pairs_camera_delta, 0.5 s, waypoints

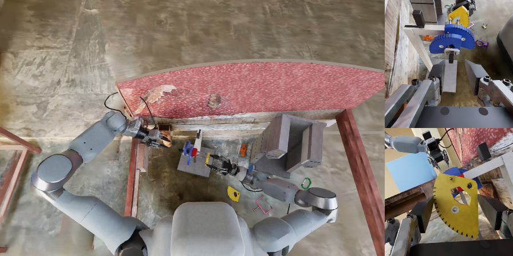R 89 172 1203, -92 -39 -7, 23 -68 70, 66. L -120 84 1147, 76 37 54, -16 91 -39, 30. Camera 1549, 0 -40 -91

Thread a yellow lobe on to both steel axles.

R: position x=-12 y=-4 z=+2 rotation rx=+0.2 ry=+0.4 rz=-0.2 grip=-41 | L: position x=+0 y=+0 z=+0 rotation rx=+0.0 ry=+0.0 rz=+0.1 grip=+1
